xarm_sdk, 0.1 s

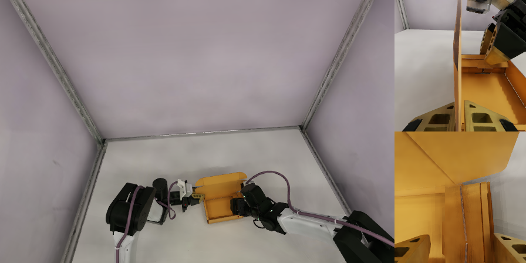R 311 -114 45, 56 24 -79, 7 -97 -24, 50. L 351 42 64, 7 -99 -7, -100 -8 2, 1. Camera -41 63 884, 68 -2 -73, -7 -100 -3
right.set_servo_cartesian([310.9, -114.4, 44.9, -163.3, -34.2, -5.2])
right.set_gripper_position(456)
left.set_servo_cartesian([350.8, 41.8, 63.6, 167.8, -85.7, -73.5])
left.set_gripper_position(6)

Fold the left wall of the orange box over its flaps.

right.set_servo_cartesian([309.0, -125.9, 33.2, -173.8, -33.6, 0.0])
right.set_gripper_position(377)
left.set_servo_cartesian([351.0, 41.9, 63.6, 167.7, -85.7, -73.5])
left.set_gripper_position(0)
